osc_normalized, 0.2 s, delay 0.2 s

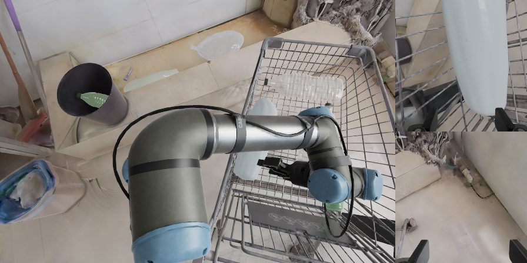R 373 -529 845, 48 0 -88, 3 -100 1, 88. L 109 83 527, 7 70 -71, -17 -70 -70, 67. Camera -16 198 1360, 23 17 -96, 24 -96 -11

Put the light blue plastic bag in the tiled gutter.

[0.000, 0.000, 0.000, 0.000, 0.000, 0.000, -1.00, 0.004, 0.023, -0.091, -0.020, -0.064, -0.011, -1.00]
